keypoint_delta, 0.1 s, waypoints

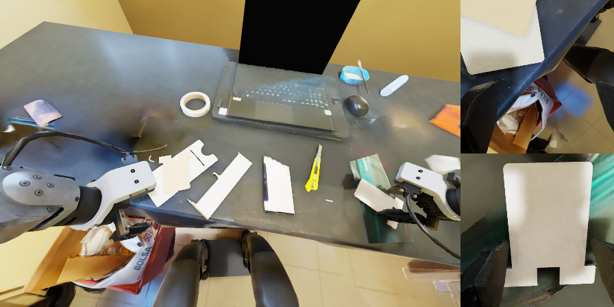R 407 356 53, -16 98 14, 69 1 72, 67. L -168 323 36, 21 97 9, 54 -4 -84, 78. Camera 381, 4 89 45, 100 -5 0

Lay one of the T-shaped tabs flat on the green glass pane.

R504498495497502488515501505 L523499504513499512501496514
